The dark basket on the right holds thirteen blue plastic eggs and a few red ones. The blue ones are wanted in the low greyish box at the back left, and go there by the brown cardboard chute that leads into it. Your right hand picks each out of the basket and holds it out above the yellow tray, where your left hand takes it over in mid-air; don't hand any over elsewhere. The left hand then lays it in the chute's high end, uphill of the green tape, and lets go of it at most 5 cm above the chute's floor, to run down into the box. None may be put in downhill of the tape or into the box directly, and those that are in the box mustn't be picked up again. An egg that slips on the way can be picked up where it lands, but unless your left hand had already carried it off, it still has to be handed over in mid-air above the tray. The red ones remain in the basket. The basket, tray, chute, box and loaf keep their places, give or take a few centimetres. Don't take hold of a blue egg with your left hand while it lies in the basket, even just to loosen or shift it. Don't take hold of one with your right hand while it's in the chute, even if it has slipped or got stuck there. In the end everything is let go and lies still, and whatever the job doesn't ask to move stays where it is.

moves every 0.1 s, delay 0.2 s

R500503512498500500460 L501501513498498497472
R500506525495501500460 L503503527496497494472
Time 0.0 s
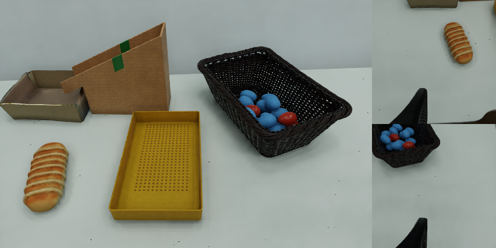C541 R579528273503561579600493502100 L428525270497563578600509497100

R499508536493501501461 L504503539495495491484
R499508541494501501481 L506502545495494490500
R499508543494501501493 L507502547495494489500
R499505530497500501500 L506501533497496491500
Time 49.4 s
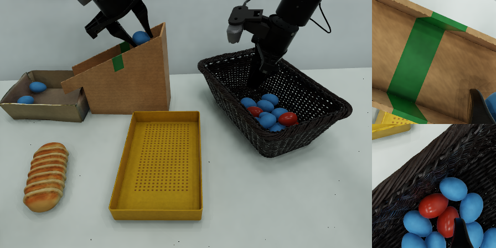C541 R534581378475596514531494595044 L475561388533590530584458533030

R511508505501497495500 L498500511506500501490
R510507503501498496500 L498498511506499501490
R508504502501499497500 L498498510505499501490
R507503501 L498496509504499501490
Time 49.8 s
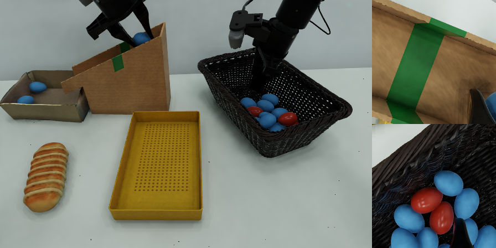C541 R536583379477596515527491596044 L475562389532589531585458531030

R506503500 L498496509504499500490
R506503500 L498495508504499500490
R506503500 L498495508504499500490
R505503500 L498495507504499500490
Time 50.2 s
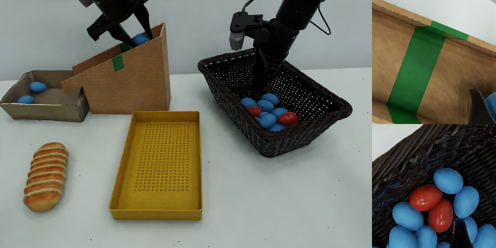C541 R536584379478596515526491596044 L475563389532589531586459531030

R503501500 L499496506503499500490
L499497504
L499497502
R500499502
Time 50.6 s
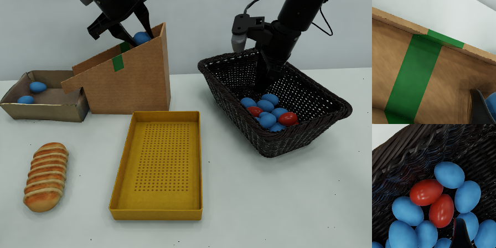C541 R538585379479597514526491596044 L475562391532589534585458531030

R500498502
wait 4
R497507503500501500494 L500500500500500500514
R494516505500500500494 L499501500500500500514
R492525504 L498491497499500499512
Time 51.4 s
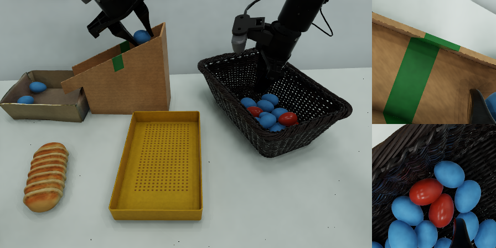C541 R538585379480597515526491596042 L475561391532588535585458530031

R491531502 L497481494
R492529502 L497472485496497495500
R491524502 L498467479494496492500
R492519502 L499470476493495490500
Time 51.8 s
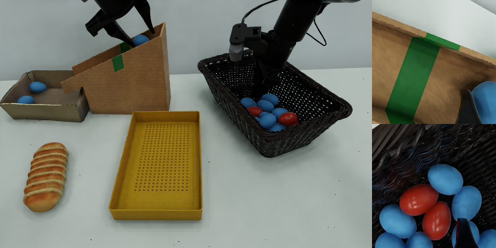C541 R538590381480597515526491596038 L475561391532588534585458530043

R494512501 L501482482494497492500
R495511500 L502490481494498493500
R495510500 L502494481494498494500
R495511499 L502494481494498494500
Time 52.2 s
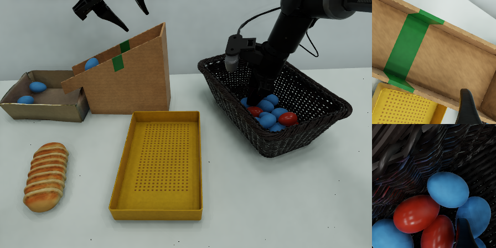C541 R536596382480597515526491596038 L473550387536587534580453536043

R495513498 L502492485496498495500
R495515496 L502492488497498495500
R495516495 L502493489497498495500
R495515495 L502494490497498496500
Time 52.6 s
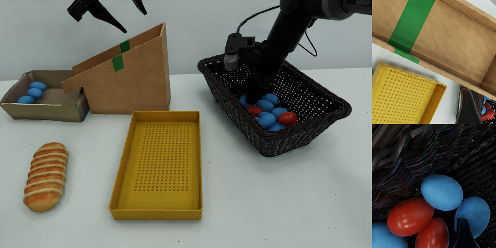C541 R536596384479596517526489596038 L474548381540587529577451540043

R495510498 L502495490497498496500
R495507499 L502495490498498496500
R496505497 L502496493498498497500
R496505496 L502497496499499497500
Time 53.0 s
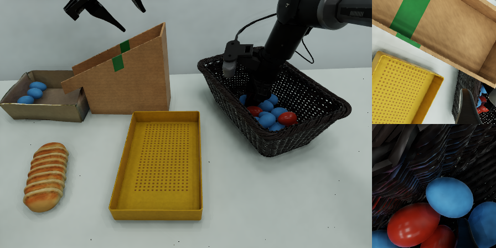C541 R535600383480597516526490596038 L474547378542586528575450542043

R496505496 L502498498
R496505496 L502499498
R497505495 L502499498
R497504495 L502499497
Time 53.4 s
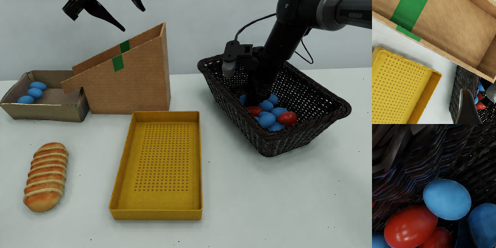C541 R535600384479597516526489596038 L474546377543586528574449544043

R499503496 L501499498
R500502496
R500502497
R500502498
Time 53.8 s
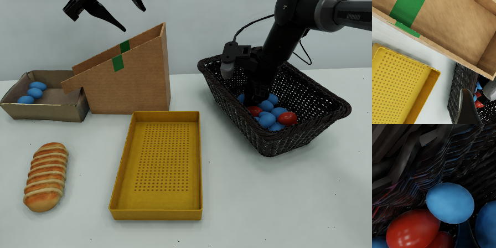C541 R534601383480597516526490596038 L474546377544585527573448545043

hold
hold
hold
R499499500500501500492 L501501495497498497522
R499499500500500500492 L502502491495496493522
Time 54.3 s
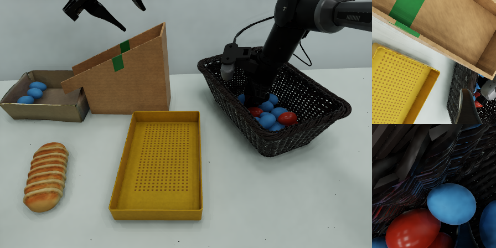C541 R535601383480597515526490596038 L474546377544585527573448545043

R500500500500500500485 L502502488493495490512
R501499501500500500485 L502502488492494489500
R502492500501500500485 L503502488492494489500
R504484498501500500485 L503501488493494489500
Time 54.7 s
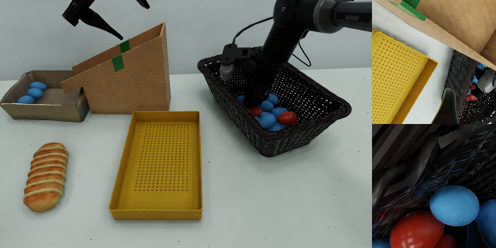C541 R534601382480597514526491596027 L475546373549583524567446551064

R504470496499503503492 L503501487493494489500
R502458499499506507492 L503501488493494489500
R500463502500506507492 L503501492495496492500
R494464496498509511490 L503501492495496492500
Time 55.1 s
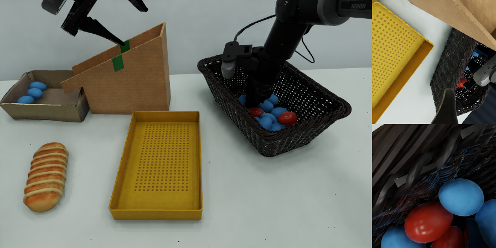C541 R535597380480597513527493596026 L475547369558579521556443560064

R487465490495512514490 L503501490494496491500
R488473491495510512490 L502500492495497493500
R482472491495512513490 L503501492495497493500
R478471487494514514490 L503501490494496492500
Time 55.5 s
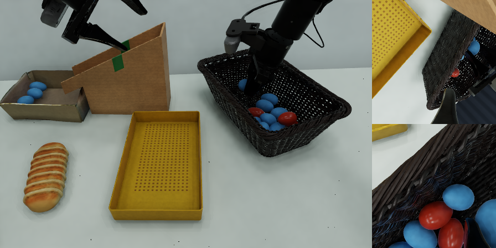C541 R532587378471595511536500593026 L476548366564575520547442566064

R482477489496511512490 L503501491495497493500
R477476490497512513490 L503502491495497492500
R472475489497514515490 L503502491495496491500
R476479492497511512490 L503501492496497493500
